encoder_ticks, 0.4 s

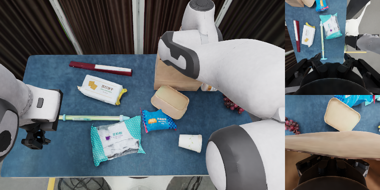R joints 12 27 -7 -106 1 132 146, 638 -198 141, 0 -5 -100, 10 99 -5, 6. L joints 0 -41 0 -154 1 112 45, 328 252 316, 0 2 -100, -100 1 0, 85. Camera 190 -12 869, 39 -1 -92, 0 -100 1
2184,2352,1964,842,2057,3553,3704,6,2047,1579,2047,299,2058,3328,2564,85

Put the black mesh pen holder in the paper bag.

2193,2364,1955,829,2067,3578,3693,2,2047,1579,2047,299,2058,3328,2564,85
